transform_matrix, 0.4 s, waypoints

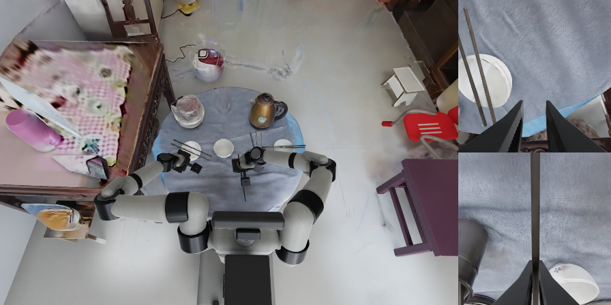R 399 -14 111, 21 5 -98, -15 99 2, 6. L 388 274 165, 20 -6 -98, -88 42 -21, 20. Camera -140 48 1279, 48 0 -88, 1 -100 0
right matrix: -0.966 -0.153 0.207 0.399 -0.145 0.988 0.054 -0.014 -0.213 0.023 -0.977 0.111; gripper: 0.006
left matrix: -0.425 -0.882 0.203 0.388 -0.904 0.423 -0.058 0.274 -0.035 -0.208 -0.978 0.165; gripper: 0.020

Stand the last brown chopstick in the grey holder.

right matrix: -0.751 -0.236 0.617 0.444 -0.159 0.971 0.177 -0.060 -0.641 0.035 -0.767 0.229; gripper: 0.000
left matrix: -0.426 -0.882 0.203 0.388 -0.904 0.423 -0.058 0.274 -0.035 -0.208 -0.977 0.165
